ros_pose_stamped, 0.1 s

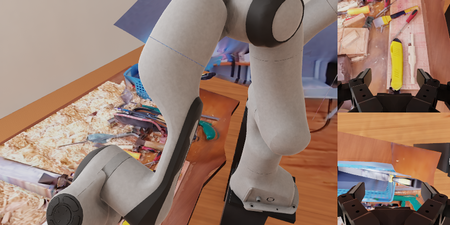R 326 -227 300, -2 0 -100, -100 0 2, 85. L 332 499 125, 4 -56 -83, -99 8 -10, 70. Camera 86 837 808, 25 -72 -65, -94 -33 0
right_pose: {position: {x: 0.3255, y: -0.2269, z: 0.2996}, orientation: {x: 0.707, y: -0.707, z: -0.008, w: 0.007}}
right_gripper: {position: 0.0850}
left_pose: {position: {x: 0.3325, y: 0.4987, z: 0.1253}, orientation: {x: 0.640, y: -0.712, z: 0.228, w: 0.180}}
left_gripper: {position: 0.0700}

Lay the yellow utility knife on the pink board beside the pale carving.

left_pose: {position: {x: 0.3317, y: 0.4984, z: 0.1253}, orientation: {x: 0.640, y: -0.712, z: 0.229, w: 0.179}}
left_gripper: {position: 0.0702}
